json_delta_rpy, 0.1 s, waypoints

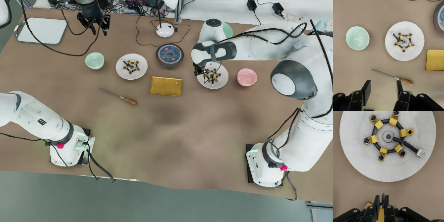R 442 -142 107, -5 5 -100, -87 -49 3, 12. L 422 352 384, 0 0 -100, 2 -100 0, 46. Camera -230 -12 1044, 40 3 -92, 9 -100 1

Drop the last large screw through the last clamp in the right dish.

{"right": {"position": {"x": -3.4, "y": -70.6, "z": 10.0}, "rotation": {"roll": 9.2, "pitch": 3.3, "yaw": -10.5}, "grip": 0.00}, "left": {"position": {"x": 0.1, "y": 0.4, "z": 0.0}, "rotation": {"roll": 0.1, "pitch": 0.0, "yaw": -0.6}}}
